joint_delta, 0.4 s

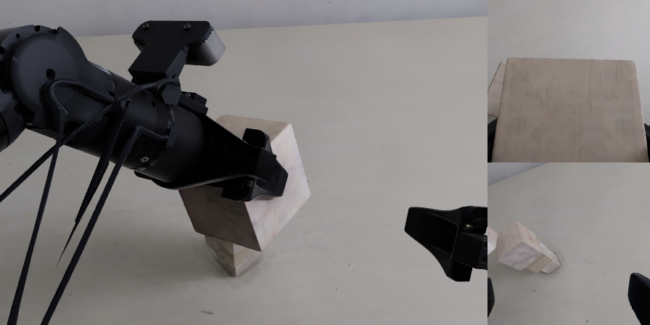R joints 7 49 -31 44 34 -20, 237 -186 233, 67 48 -57, 21 -85 -48, 100. L joints -34 92 -77 -29 52 6, 292 5 245, 20 -59 -78, -52 -74 42, 78. Camera -18 12 686, 59 -3 -81, -5 -100 0

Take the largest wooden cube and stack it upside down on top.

R500500502498495500499 L477514484609431611459
